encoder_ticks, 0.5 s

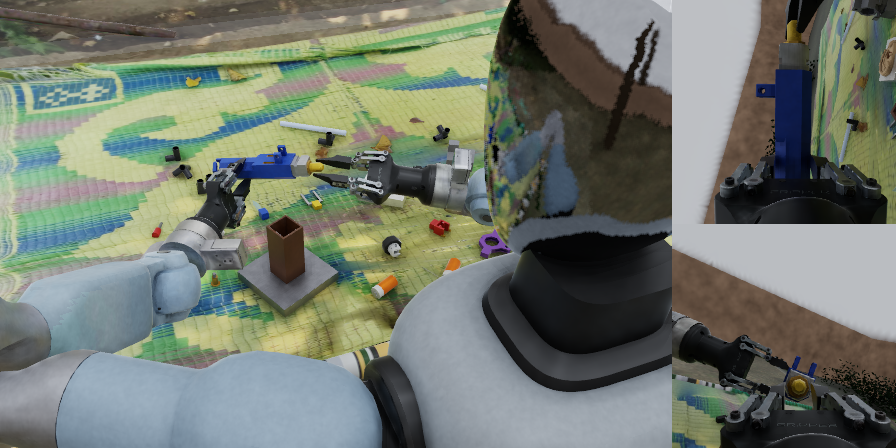R joints 6 40 -57 90 52 29 -11, 581 18 249, 44 89 10, 83 -44 34, 27. L joints -32 -32 91 -98 -7 1 -32, 650 134 226, 83 -56 -3, -13 -14 -98, 36. Camera -243 272 883, 71 -24 -66, -32 -95 0
2112,2508,1396,3076,2643,2380,1926,27,1688,1687,3083,929,1964,2058,1684,36

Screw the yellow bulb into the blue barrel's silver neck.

2118,2521,1437,3023,2423,2426,1920,28,1688,1687,3083,929,1964,2058,1684,0
